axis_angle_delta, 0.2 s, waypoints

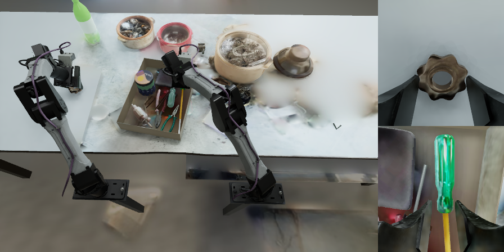R 505 3 39, 65 -5 -76, -10 -99 -3, 33. L 493 544 26, 48 -5 -88, -8 -100 1, 66. Camera -150 -46 845, 46 1 -89, 2 -100 0

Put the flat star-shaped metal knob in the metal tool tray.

right position: -1.2 -0.9 7.2; rotation: -0.13 0.93 -0.35 1.6; gripper: 3.2
left position: -0.5 -1.7 8.2; rotation: 0.34 -0.61 -0.71 0.4; gripper: 2.5
